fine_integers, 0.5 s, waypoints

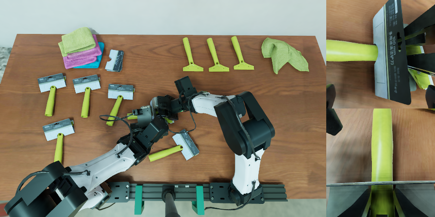R 320 56 18, -11 80 -59, 99 12 -1, 23. L 265 73 60, 64 -11 -76, 11 -97 23, 88. Camera 64 34 794, 34 -1 -94, 0 -100 1
32049,5564,1833,-15414,-17310,-7685,2273,26465,7286,5954,27756,2653,9913,8802

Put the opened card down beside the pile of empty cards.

32049,5564,1833,-15395,-17312,-7697,0,26889,7976,5658,27950,2868,10057,5980
